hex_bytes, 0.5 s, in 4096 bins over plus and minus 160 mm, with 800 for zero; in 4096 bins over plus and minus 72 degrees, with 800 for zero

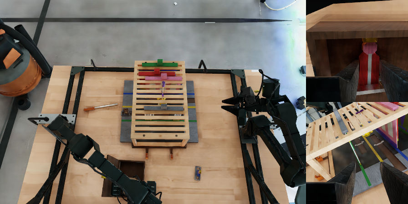R 310 833 363, -91 37 19, 32 31 90, 30. L -92 1024 41, -16 98 11, -99 -16 1, 23. Camera 1047, 0 91 41, 100 0 0

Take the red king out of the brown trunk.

8008008008008008009FB7EC81271E8108057FFC9D
